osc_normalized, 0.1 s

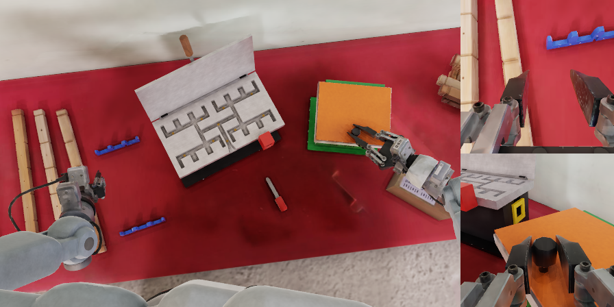R 480 -180 166, 45 86 -24, 89 -45 6, 24. L 281 451 102, 56 20 -80, 32 -95 -1, 39. Camera 122 68 1431, 20 3 -98, 16 -99 0

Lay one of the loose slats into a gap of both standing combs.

[0.000, 0.000, 0.000, 0.000, 0.000, 0.000, 1.00, 0.000, 0.081, -0.039, -0.012, 0.008, 0.069, 0.22]
